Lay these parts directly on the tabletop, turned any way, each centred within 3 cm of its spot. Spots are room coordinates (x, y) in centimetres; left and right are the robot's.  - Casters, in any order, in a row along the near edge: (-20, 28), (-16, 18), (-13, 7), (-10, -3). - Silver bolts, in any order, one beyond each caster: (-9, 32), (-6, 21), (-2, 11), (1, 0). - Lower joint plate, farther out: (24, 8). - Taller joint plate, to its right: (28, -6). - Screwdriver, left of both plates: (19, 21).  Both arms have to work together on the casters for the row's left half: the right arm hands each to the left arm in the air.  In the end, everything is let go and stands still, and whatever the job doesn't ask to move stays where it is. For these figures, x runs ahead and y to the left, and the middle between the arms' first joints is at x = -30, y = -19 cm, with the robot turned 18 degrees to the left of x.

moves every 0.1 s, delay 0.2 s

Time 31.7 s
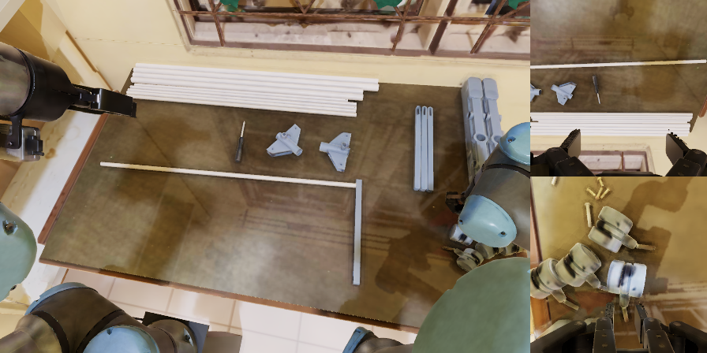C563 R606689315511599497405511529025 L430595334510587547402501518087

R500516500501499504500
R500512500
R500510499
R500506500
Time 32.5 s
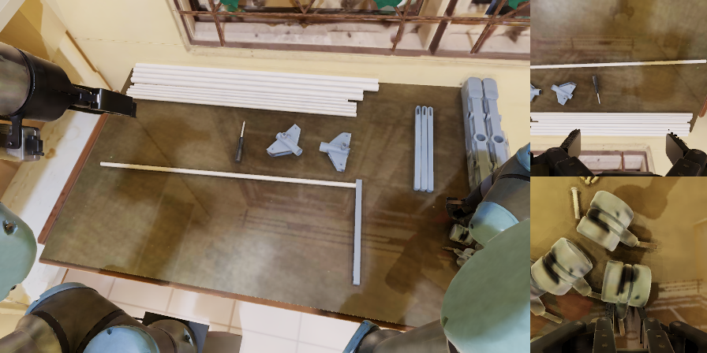C563 R606697315500600500404500528025 L430595334510587547402501518087

hold
R500500500500500500475
R500500500500500500475
R500500500500500500476
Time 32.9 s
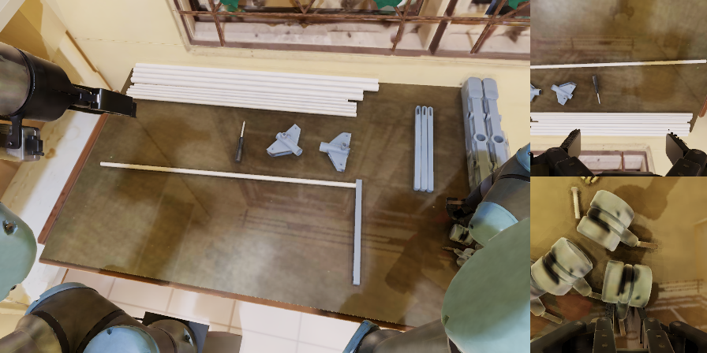C563 R606697315500600500404500528024 L430595334510587547402501518087

R500500500500500500491
R500500500500500500493
R500500500500500500493
R500494500500500500493
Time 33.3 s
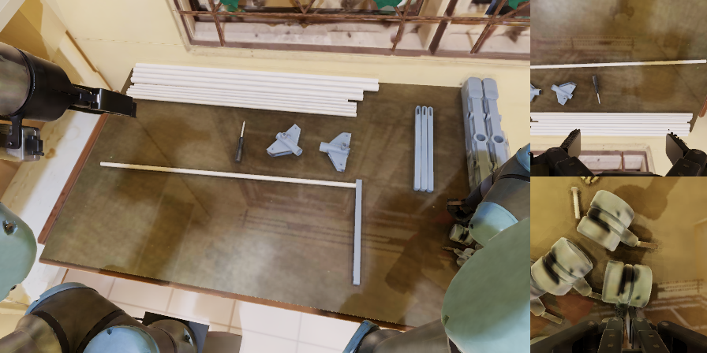C563 R606697315500600500404500528007 L430595334510587547402501518087

R500487500
R500470501
R500458501
R484451503500503501493
R468453504499505502493
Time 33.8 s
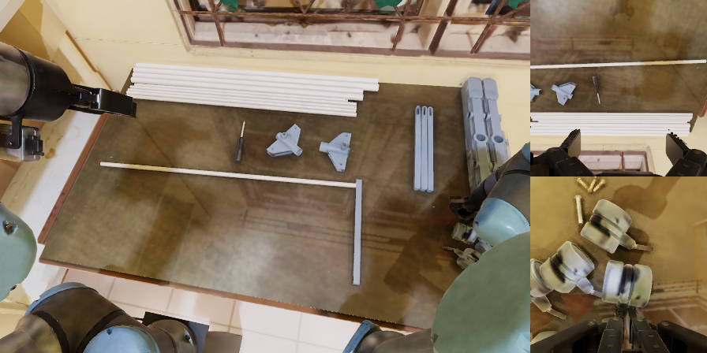C563 R605691315500600500404500528007 L430595334510587547402501518087

R445463506498511504493 L504505499500502500478
R434472506497516505493 L508511498500504500478
R424483507496521507493 L518524495500512500479
R423488508496523508493 L524533493500519501495
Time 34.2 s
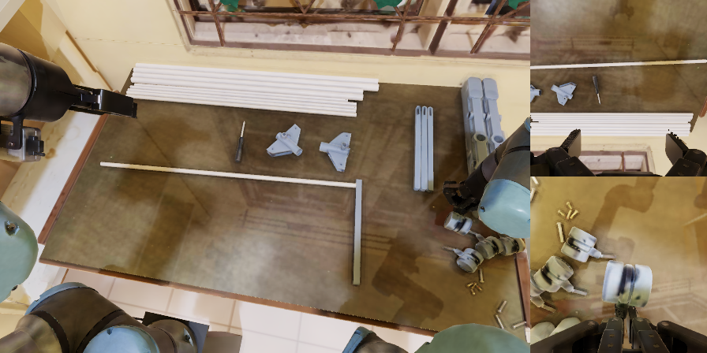C563 R592676316496600498407497537007 L430596334510587547402501520079

R422493508495525509493 L532545491499530501500
R422494507495526509493 L536550490499536501500
R422495507495527510493 L537552489499541501500
R422496507495527510493 L536549489500542502500
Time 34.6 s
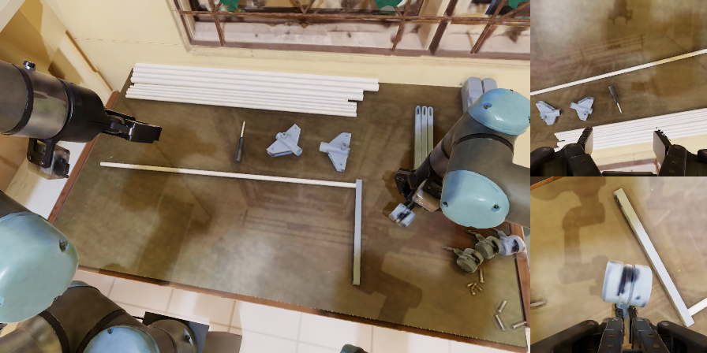C563 R563672318484599494423491563007 L440608332522588542411500546065

R422496507494527511493 L534548490500542502500
R422495508494527510493 L534548490499541502500
R422495508495526510493 L534551489499541502500
R422495508495525509493 L536553489499541502500
